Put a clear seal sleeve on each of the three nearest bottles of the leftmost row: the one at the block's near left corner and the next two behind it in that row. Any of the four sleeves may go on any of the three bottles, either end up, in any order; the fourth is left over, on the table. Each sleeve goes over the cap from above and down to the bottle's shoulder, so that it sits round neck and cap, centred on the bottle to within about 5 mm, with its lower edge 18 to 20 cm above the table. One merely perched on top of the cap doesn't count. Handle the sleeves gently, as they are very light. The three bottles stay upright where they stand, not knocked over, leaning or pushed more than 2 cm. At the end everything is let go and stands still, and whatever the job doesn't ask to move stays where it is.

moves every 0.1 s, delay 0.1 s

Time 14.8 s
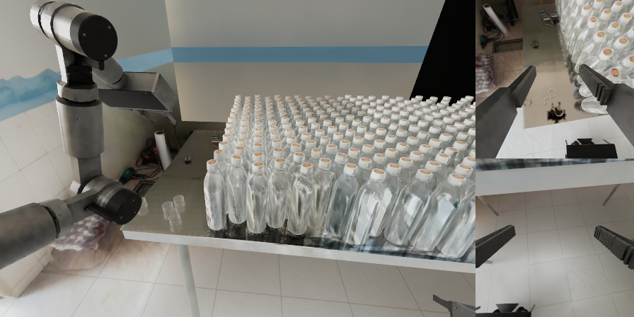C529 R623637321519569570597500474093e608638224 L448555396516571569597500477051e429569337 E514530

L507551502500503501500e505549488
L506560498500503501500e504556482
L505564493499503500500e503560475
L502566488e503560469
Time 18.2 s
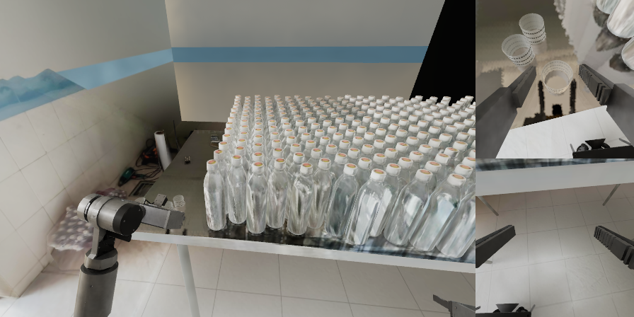C529 R623637321519569570597500474093e608638224 L447627383521571567596500471051e429631293 E514530

L501503501
L501503501
L500503501
L500502501
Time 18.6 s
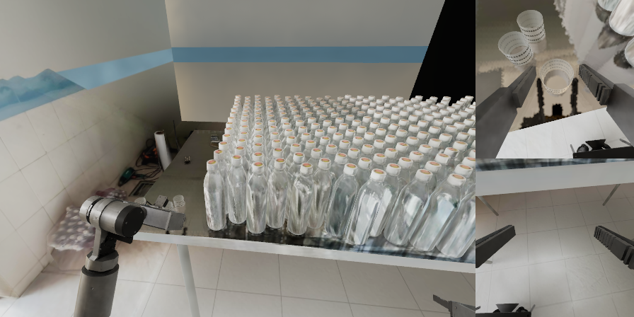C529 R623637321519569570597500474093e608638224 L448629383521571567596500471051e429631292 E514530

hold
hold
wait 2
L500500500500500500495
L500500500500500500495
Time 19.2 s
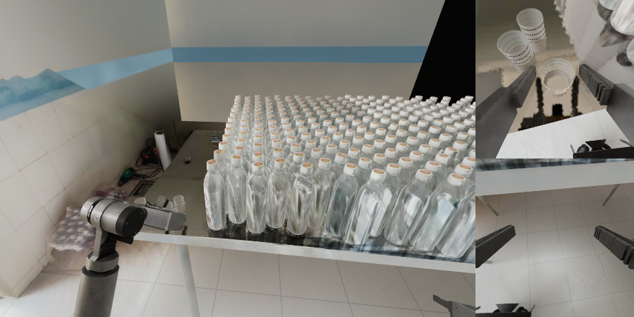C529 R623637321519569570597500474093e608638224 L447629383521571567596500471050e429631292 E514530

L500499500500500500495
L500499500500500500495
L500500500500500500495
L500500500500500500495
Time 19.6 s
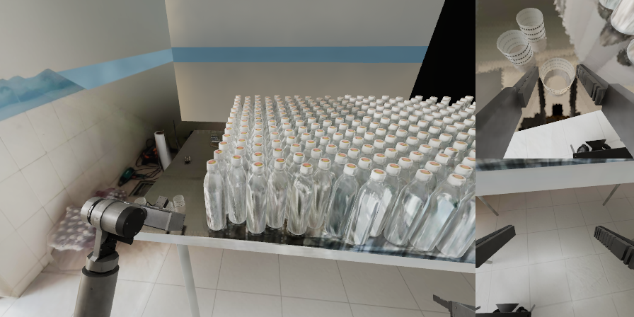C529 R623637321519569570597500474093e608638224 L447630383521571567596500471044e429631292 E514530

L500499500500500500495
L500499500500500500495
L500499500500500500495
L500500500500500500495
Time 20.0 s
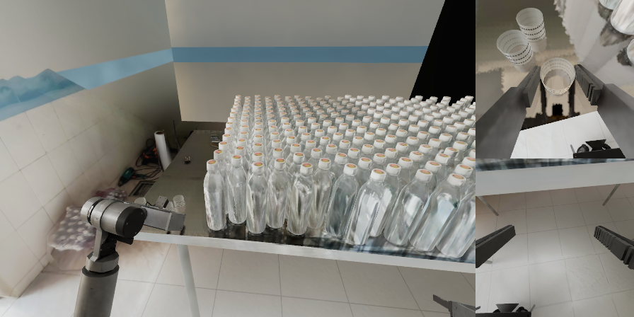C529 R623637321519569570597500474093e608638224 L447630383521571567596500471038e429631292 E514530

L500500500500500500495
L500499500500500500495
hold
L500499500500500500508
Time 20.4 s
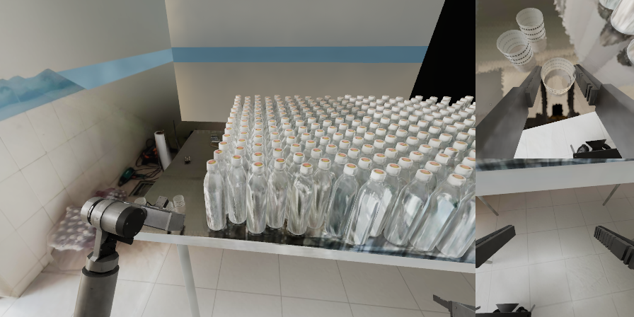C529 R623637321519569570597500474093e608638224 L448630383521571567596500471036e429631293 E514530

L500477500
L501454500
L504444501
L506444500501501499500
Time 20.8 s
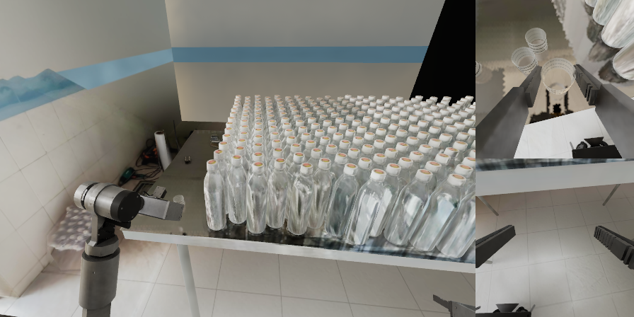C529 R623637321519569570597500474093e608638224 L448618383520572566596500471036e432624302 E514530

L509446500500504499500
L512445500500506500500
L516446499501506500500
L520448499501506500500
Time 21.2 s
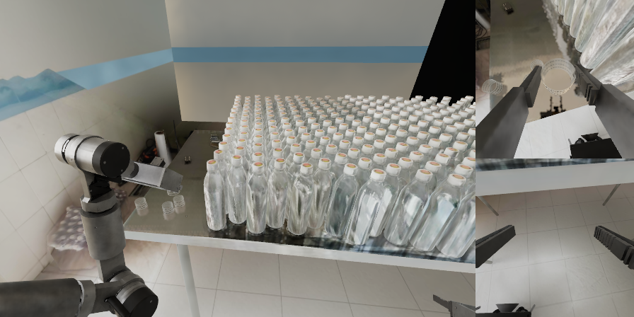C529 R623637321519569570597500474093e608638224 L452596383525571565594499465036e439607317 E514530

L527452498501506500500
L531454497501506500500
L535459497500506500500
L539462497500506499500
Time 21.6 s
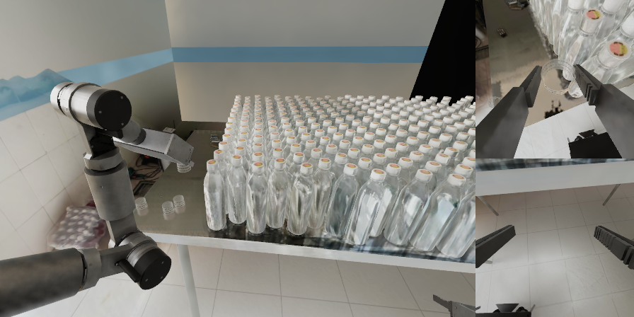C529 R623637321519569570597500474093e608638224 L463576382530571563590500457036e446589324 E514530

L542465496501506499500
L544468496501506500500
L525485497500504500500
L506499499
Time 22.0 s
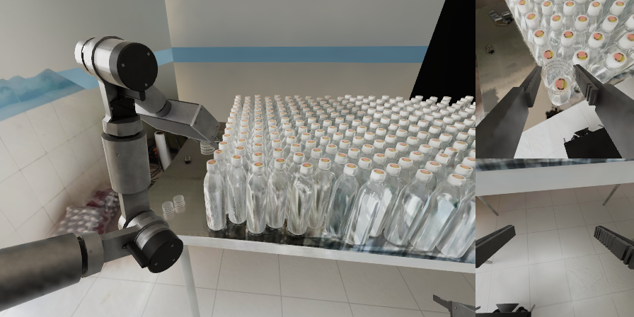C529 R623637321519569570597500474093e608638223 L480564381536571561586500450036e454577324 E514530

L500504500
L500504500
L500503500
L500503500
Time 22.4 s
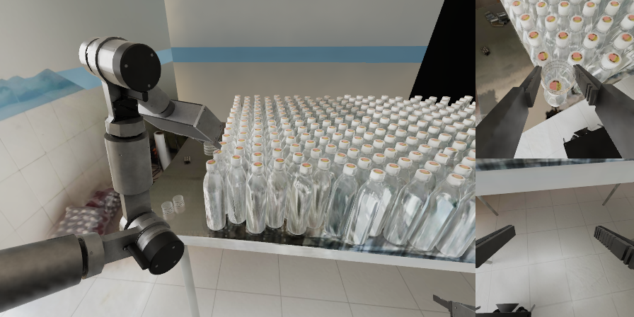C529 R623637321519569570597500474093e608638224 L481565381536571560586499449036e454577324 E514530

L500503500e494504503
L500504500e494504503
L499504500
L500503500
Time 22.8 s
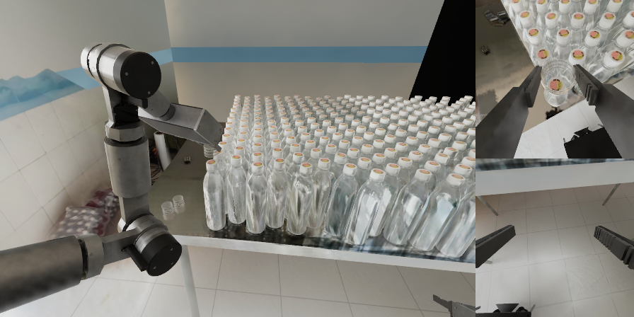C529 R623637321519569570597500474093e608638224 L481566381536571560586499449036e453579324 E514530

L500503500
L500503500
L500503500
L500503500
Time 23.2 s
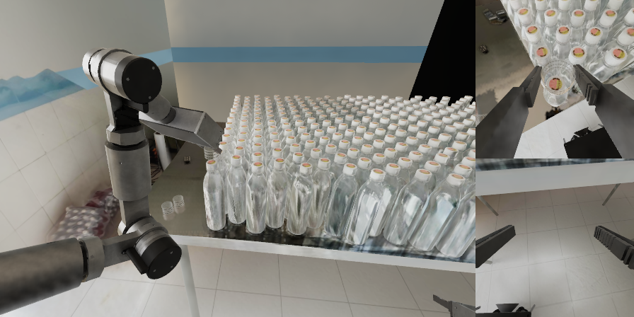C529 R623637321519569570597500474093e608638224 L481568381536571560586499449036e453580324 E514530

hold
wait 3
L499501501
L498503503
L499506502
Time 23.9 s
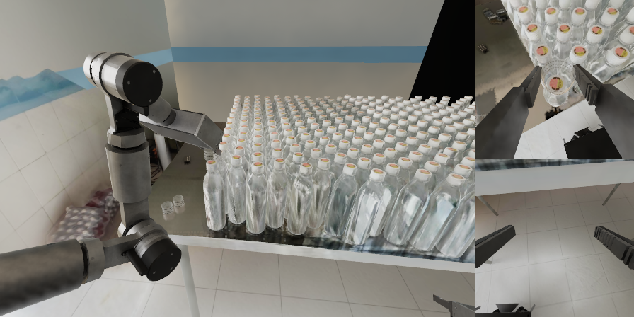C529 R623637321519569570597500474093e608638224 L481569381536571560586499449036e452582324 E514530

L500509500
L500510500
L500510500
L500509500
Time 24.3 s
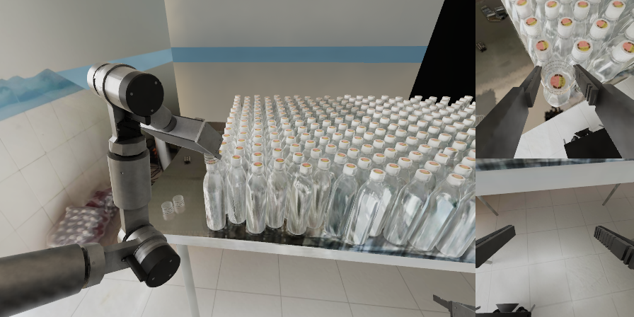C529 R623637321519569570597500474093e608638224 L481573382536571560586499449036e452585323 E514530

L500507500
L500505500
L500504500
L500505500
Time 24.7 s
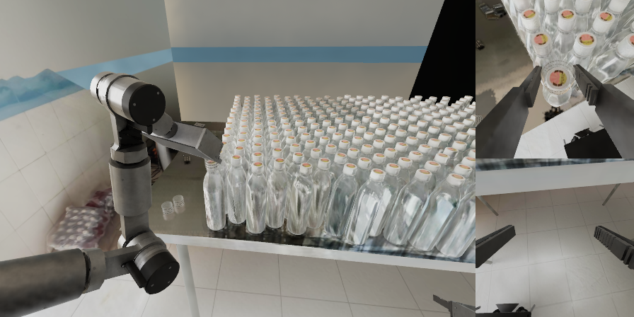C529 R623637321519569570597500474093e608638224 L481576382536571560586499449036e451588322 E514530

L500505500
L500505500
L500504500
L500503500
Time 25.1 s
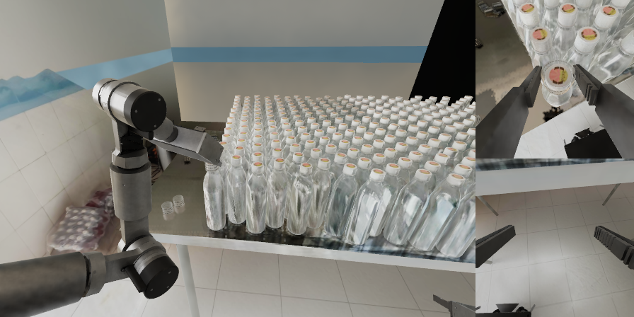C529 R623637321519569570597500474093e608638223 L481578382536571560586499449036e451590321 E514530

L500503500
L500504500
L500504500
L500503500
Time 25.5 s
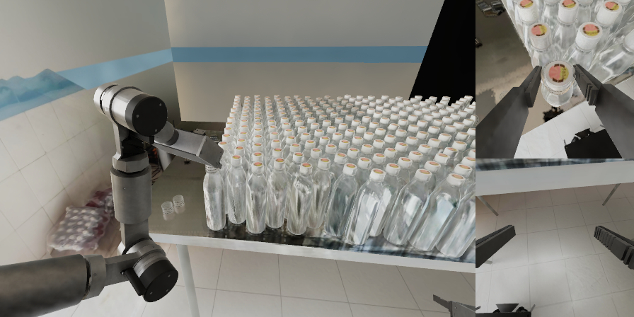C529 R623637321519569570597500474093e608638223 L481580382536571560586499449036e451591321 E514530

L500503500
L500503500
L500503500
L500503500
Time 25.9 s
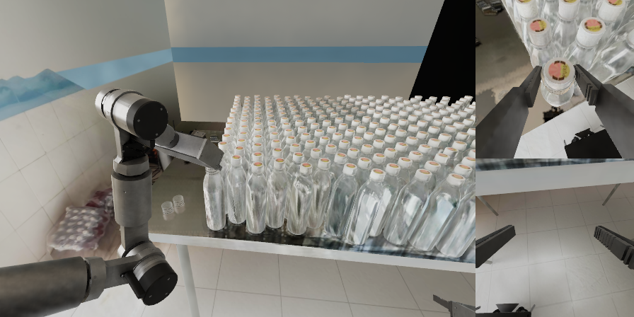C529 R623637321519569570597500474093e608638223 L481581382536571560586499449036e450593320 E514530

L500502500
hold
hold
hold
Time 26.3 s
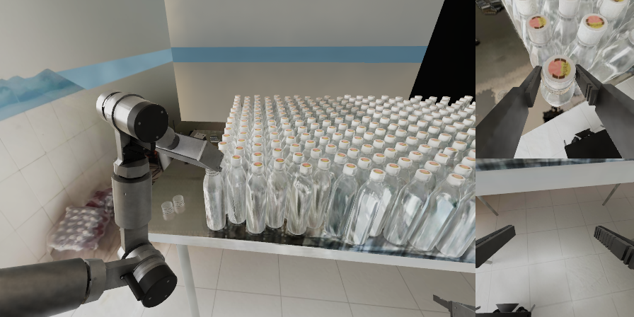C529 R623637321519569570597500474093e608638223 L481582382536571560586499449036e450593320 E514530

hold
L500500500500500500514
L500500500500500500514
L500480500500500500507
L500461500
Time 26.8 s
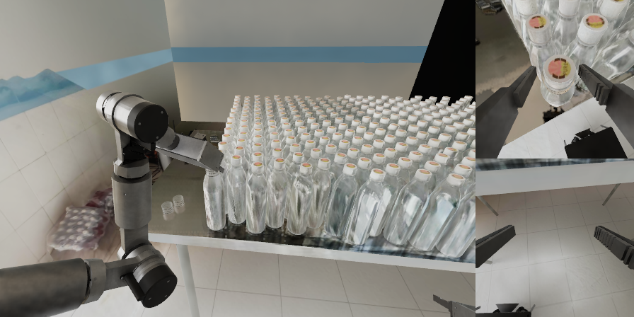C529 R623637321519569570597500474093e608638223 L480581382536571560586499449050e450592321 E514530

L487465502501495500500
L473475504501491500500
L468479505500491501500
L468479506500490501500
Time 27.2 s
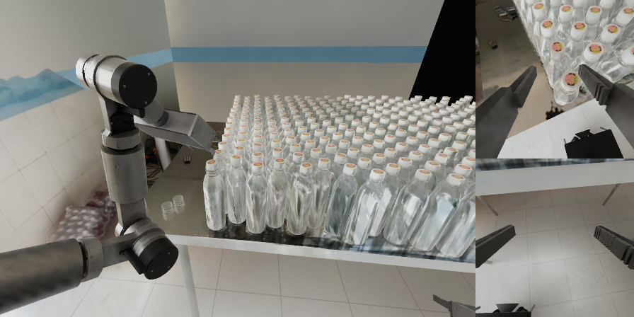C529 R623637321519569570597500474093e608638223 L473568383531571563590500456050e450581325 E514530

L482487504500494500500
L496496501
hold
hold
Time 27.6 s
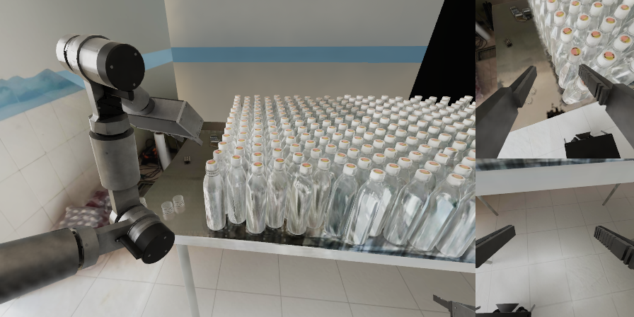C529 R623637321519569570597500474093e608638223 L467563384526571566593500463050e448578328 E514530

hold
L498507503e497507500
L492525511499501499500e490524499
L484549520498501497500e481544495
L475568524498500497500e472560489
L466581521e465568480
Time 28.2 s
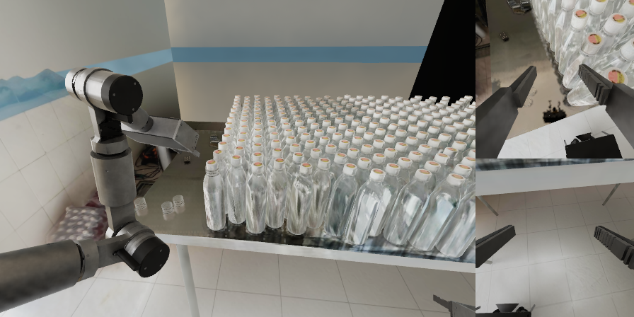C529 R623637321519569570597500474093e608638223 L462578390529571564592497462050e442590325 E514530

L459583514e460569471
L455579506500499501500e459563464
L457568498500498502500e463552462
L464552493500498503500e470537467
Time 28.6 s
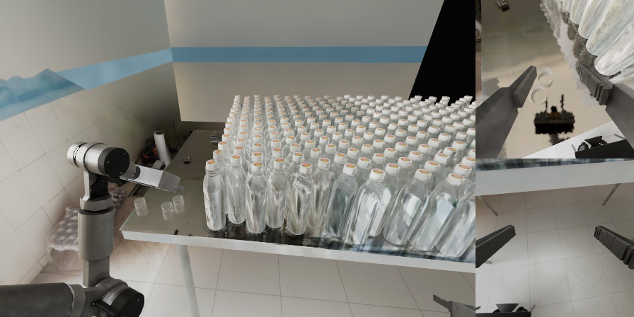C529 R623637321519569570597500474093e608638224 L445611395528571564593497462050e427616314 E514530

L479530494e482521478
L492512497e493508491
L498502500
hold
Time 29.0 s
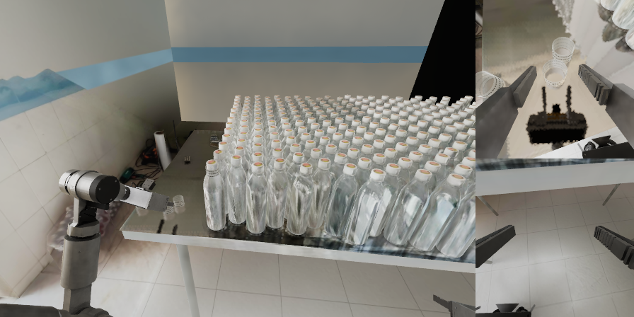C529 R623637321519569570597500474093e608638223 L437622393526572565593499464050e420625306 E514530

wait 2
L501502501
L501505503
L501506503
L501505503
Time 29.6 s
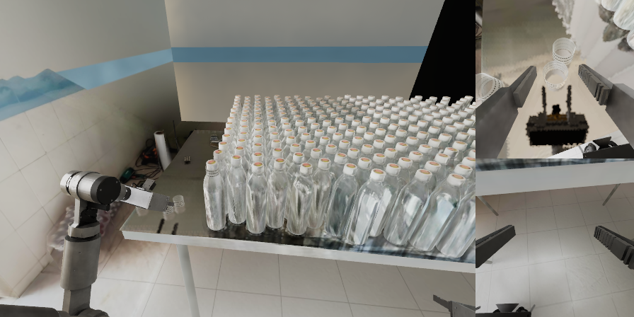C529 R623637321519569570597500474093e608638223 L437623394526571565593499464050e420625306 E514530

L500505503
L500505503
L501504502501500501500
L501503502
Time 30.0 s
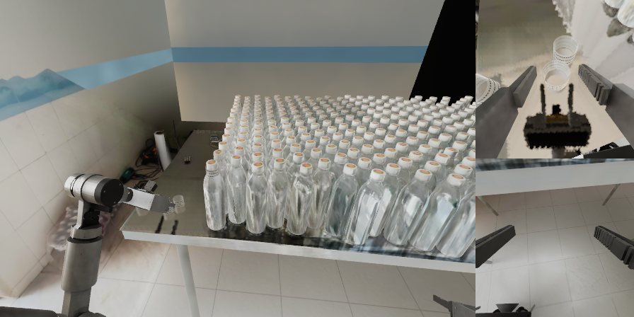C529 R623637321519569570597500474093e608638223 L437625395526571565593499464050e419626304 E514530

L500503501
L500503501
L500503502
L500503502
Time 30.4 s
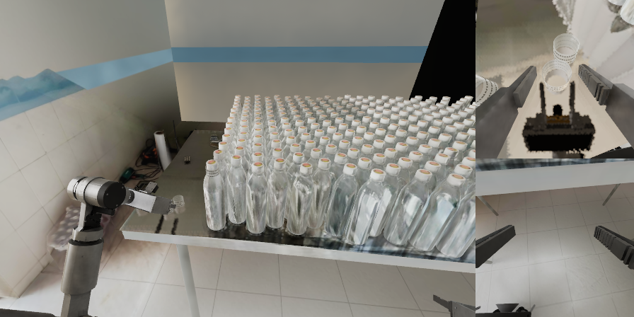C529 R623637321519569570597500474093e608638223 L438627396526571566593500463050e419627303 E514530

L500503502
L500503501
L501503501
L501503502
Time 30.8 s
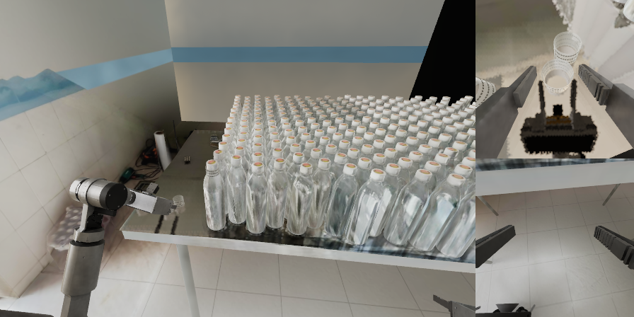C529 R623637321519569570597500474093e608638223 L438628397526571566593500463050e419627303 E514530

L500503502
L500502501
hold
hold
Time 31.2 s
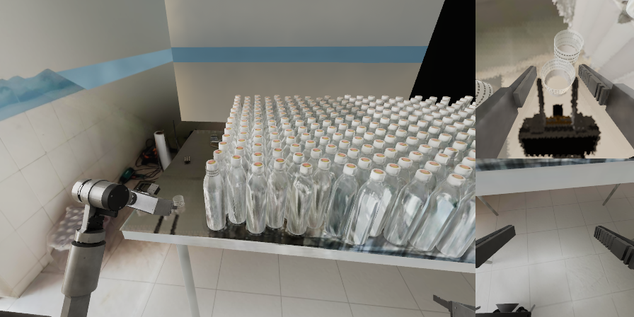C529 R623637321519569570597500474093e608638223 L438629397526571566593500463050e419628302 E514530

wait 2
L500500500500500500495
L500500500500500500495
L500499500500500500495
L500499500500500500495
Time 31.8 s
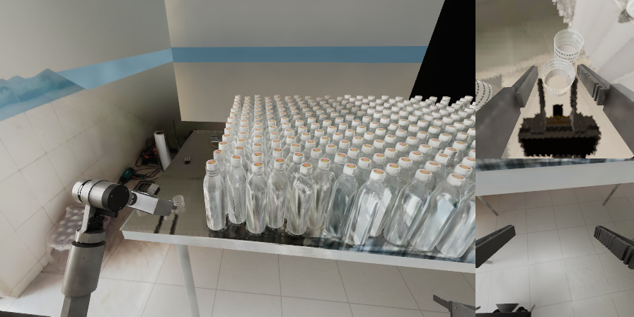C529 R623637321519569570597500474093e608638223 L438629397526571566593500463046e419628302 E514530

L500499501500500500495
L500500500500500500495
L500500500500500500495
L500499500500500500495
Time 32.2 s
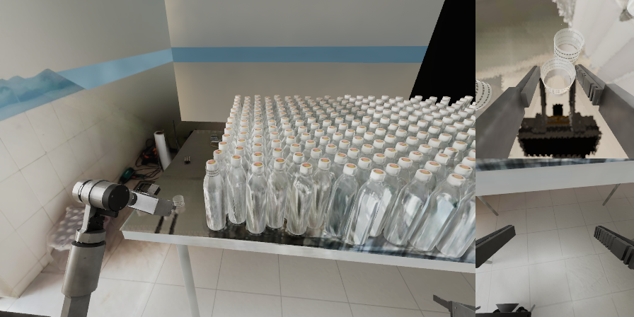C529 R623637321519569570597500474093e608638223 L438630397526571565593500463040e419628302 E514530

L500499500500500500495
L500500500500500500495
L500500500500500500495
L500500500500500500495
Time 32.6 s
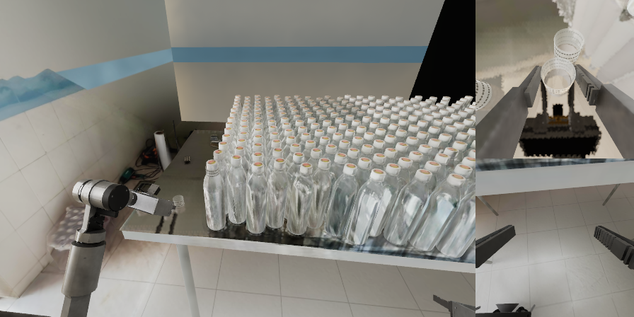C529 R623637321519569570597500474093e608638223 L438630397526571566593500463037e419628302 E514530

L500499500500500500508
L502475500
L503451500
L509441502
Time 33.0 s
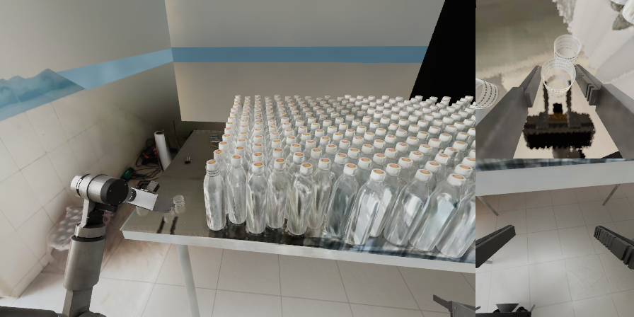C529 R623637321519569570597500474093e608638223 L438624397525572565593500464037e420624307 E514530

L513443501
L519444501501502499500
L523446501501504499500
L530449500500505500500
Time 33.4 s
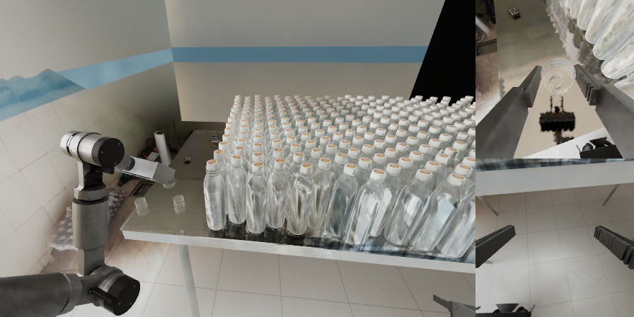C529 R623637321519569570597500474093e608638223 L444600398527571565592500462037e426609321 E514530

L534453500500504500500
L539456500501504500500
L541459500501504500500
L544463499500504499500
